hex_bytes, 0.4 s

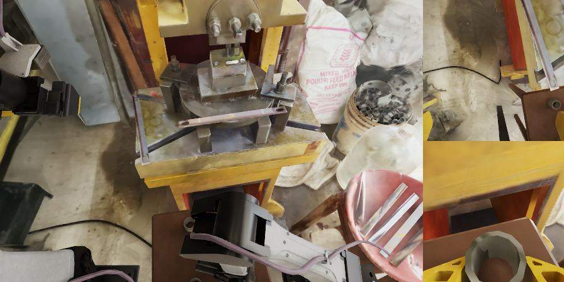R 64 766 251, 12 41 90, 99 -1 -13, 37. L -335 349 337, 2 90 44, 100 -2 -2, 94. Camera 1347, -2 81 58, 100 2 0

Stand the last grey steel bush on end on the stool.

7917D88268117F2802FFF800800800800800800000
